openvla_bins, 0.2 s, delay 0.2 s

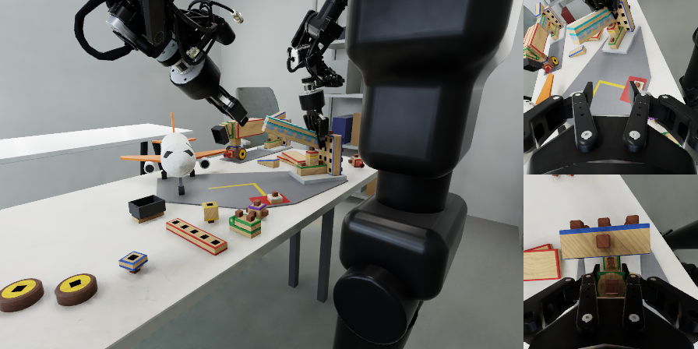R 185 -101 934, 23 91 35, 24 29 -93, 33. L -57 -126 620, 41 33 85, 65 55 -53, 50. Camera 296, 0 -96 -29

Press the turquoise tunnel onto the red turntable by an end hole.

127 128 128 131 119 122 0 128 128 128 128 128 128 150
